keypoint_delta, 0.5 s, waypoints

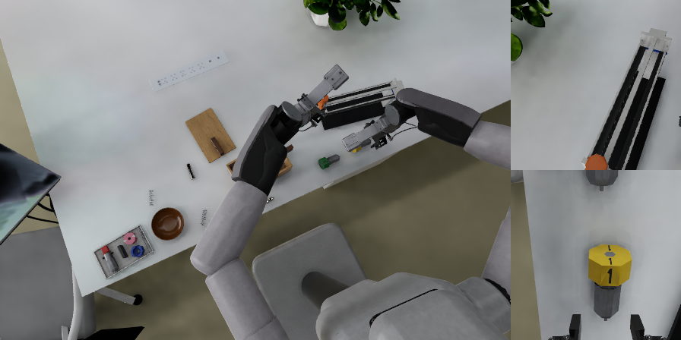R 393 1063 345, 3 100 2, -41 0 91, 42. L 182 899 396, 45 74 50, 66 10 -74, 39. Camera 1120, 0 98 22, 100 0 0

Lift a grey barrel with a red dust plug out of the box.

R501500501502499496498499504 L442520483443541463502517476
